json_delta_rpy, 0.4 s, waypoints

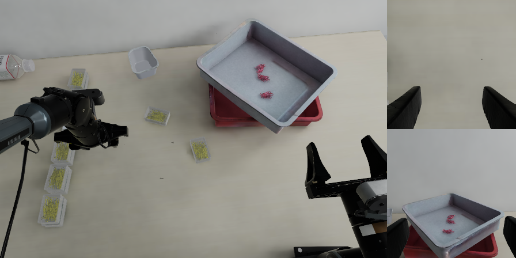R 189 -295 259, 100 3 3, 3 -100 0, 100. L 345 188 71, 16 -2 -99, -1 -100 1, 62. Camera -3 -4 721, 49 -6 -87, -11 -99 1

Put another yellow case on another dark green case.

{"right": {"rotation": {"roll": -0.1, "pitch": -0.1, "yaw": 0.0}}, "left": {"position": {"x": -9.8, "y": -145.1, "z": -2.4}, "rotation": {"roll": 0.8, "pitch": -0.5, "yaw": 5.6}}}
